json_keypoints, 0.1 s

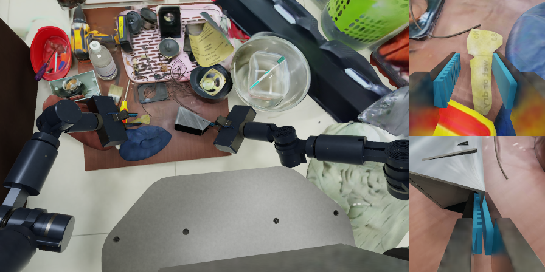R 425 -26 32, 33 59 -74, 83 -56 -7, 2. L 469 235 17, 21 -64 -74, -95 -30 -1, 30. Camera 179 112 974, 21 -12 -97, -10 -99 10
{"right": {"points": [385.0, -95.8, 120.3, 415.9, -19.4, 32.4, 434.3, -31.9, 30.8]}, "left": {"points": [444.0, 312.0, 106.1, 445.4, 227.7, 17.1, 493.2, 243.0, 17.5]}}

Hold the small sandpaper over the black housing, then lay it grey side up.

{"right": {"points": [384.8, -95.8, 120.2, 416.9, -20.0, 32.3, 433.4, -31.2, 30.9]}, "left": {"points": [442.7, 311.8, 105.1, 458.3, 232.0, 16.3, 477.3, 238.1, 16.4]}}
